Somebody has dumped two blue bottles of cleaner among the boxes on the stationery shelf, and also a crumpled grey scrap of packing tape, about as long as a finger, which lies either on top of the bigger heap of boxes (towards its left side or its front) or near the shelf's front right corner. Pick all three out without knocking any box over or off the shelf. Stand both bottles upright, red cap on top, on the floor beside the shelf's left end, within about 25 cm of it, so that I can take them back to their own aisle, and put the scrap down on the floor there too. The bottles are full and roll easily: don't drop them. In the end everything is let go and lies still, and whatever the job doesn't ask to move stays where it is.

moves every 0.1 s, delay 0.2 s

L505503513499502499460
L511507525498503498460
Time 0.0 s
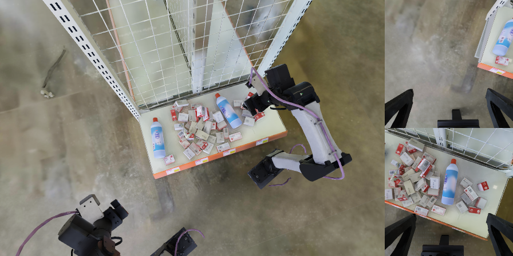C573 R562694335471589534578502562090 L425690226470587540579499562090

L515510536498504497460
L514510538498502497479
L512508537499500498489
L512505537499499499500
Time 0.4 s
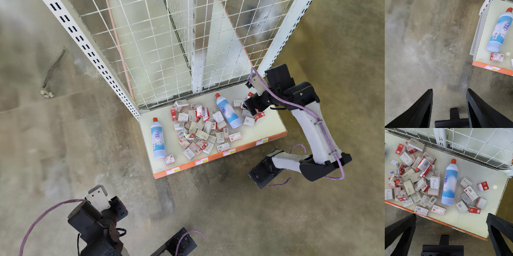C573 R562694335471589535578502562090 L431694236477589538584498555031

L513503537500499500500
L513503538501499500500
L514504537501499500500
L515505537501499500500
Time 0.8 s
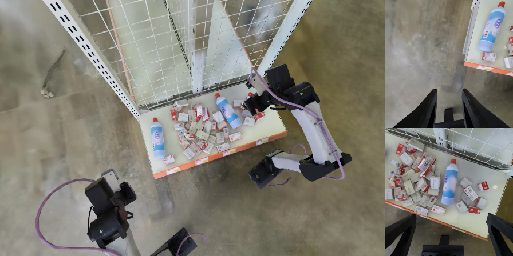C573 R562694335471589535578502562090 L438699249481592535586498551030

L516505537501499500500
L516506537501499500500
L516507537501498500500
L517507537501498501500
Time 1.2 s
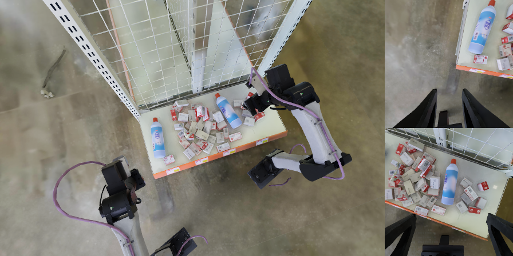C573 R562694335471589535578502562090 L445703260484593534587497548030

L519508536501499501500
L519508536501499501500
L519509535
L519510535501498501500
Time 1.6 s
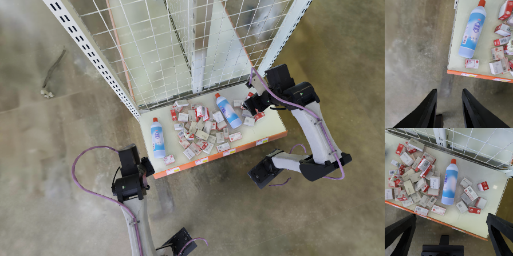C573 R562694335471589535578502562090 L452708271485593533589498546030

L520511534501499501500
L520511534
L521512534501499501500
L522512534
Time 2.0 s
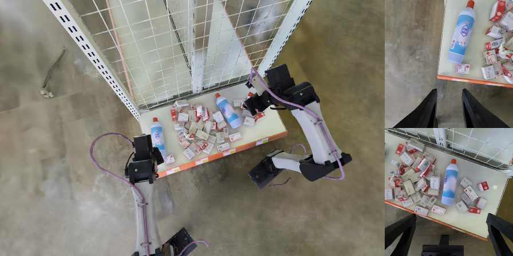C573 R562694335471589535578502562090 L460713281486594532590498544030

L522514533501499501500
L522515532
L522516531501499501500
L522516531
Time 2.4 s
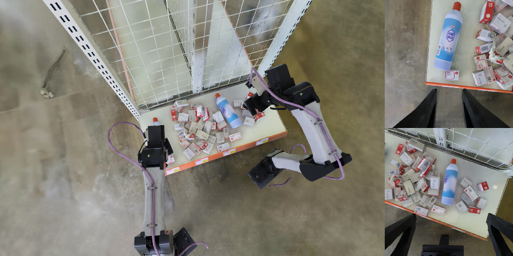C573 R562694335471589535578502562090 L468719290487594531590498543030

L523517530502499501500
L523519530502499501500
L523520529502500501500
L522521530
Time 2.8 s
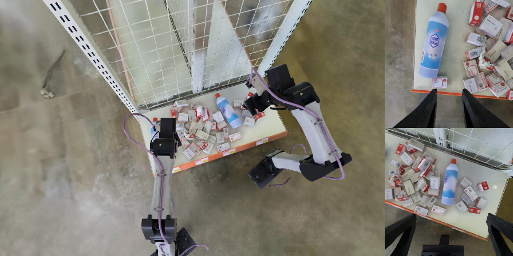C573 R562694335471589535578502562090 L475725298488594532591498541030

L522522529
L522523529502499502500
L520523525
L516522522501499502500
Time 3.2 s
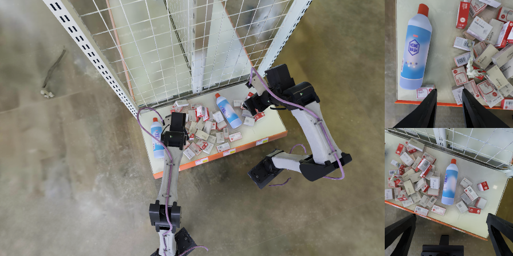C573 R562694335471589535578502562090 L484733308488594533592498540030

L512518518
L506511513
L504509510
L504509509501499502500
